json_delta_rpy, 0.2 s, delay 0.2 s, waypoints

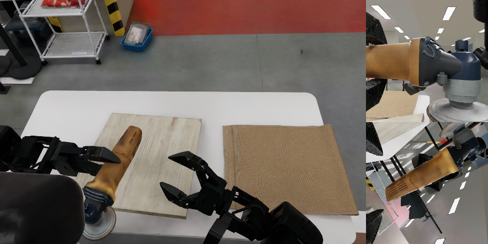R 329 -87 261, 42 90 11, 42 -30 86, 85. L 318 9 285, -7 -100 -4, -4 4 -100, 50. Camera 17 -207 886, 59 10 -80, 7 -100 -7

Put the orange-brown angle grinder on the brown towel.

{"right": {"position": {"x": 5.5, "y": 16.9, "z": 14.4}, "rotation": {"roll": -9.6, "pitch": -13.0, "yaw": 7.7}}, "left": {"position": {"x": 0.4, "y": 0.0, "z": 0.8}, "rotation": {"roll": 0.2, "pitch": -0.2, "yaw": 0.8}, "grip": 0.09}}
